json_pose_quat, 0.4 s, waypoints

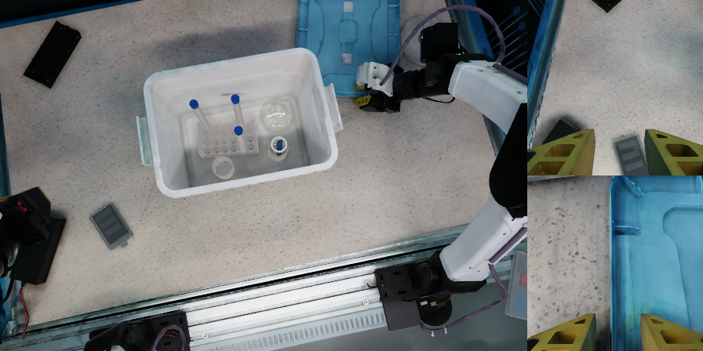R 425 -265 22, 26 66 -71, 96 -27 10, 25. L 290 373 230, 66 8 -75, 13 -99 1, 30. Camera 172 13 761, 15 -3 -99, -20 -98 0
{"right": {"position": [0.425, -0.265, 0.022], "rotation": [0.191, -0.723, -0.574, -0.333], "gripper": 0.025}, "left": {"position": [0.290, 0.373, 0.230], "rotation": [0.019, -0.932, -0.064, -0.355], "gripper": 0.030}}

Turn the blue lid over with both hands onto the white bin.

{"right": {"rotation": [0.193, -0.721, -0.577, -0.332], "gripper": 0.000}}
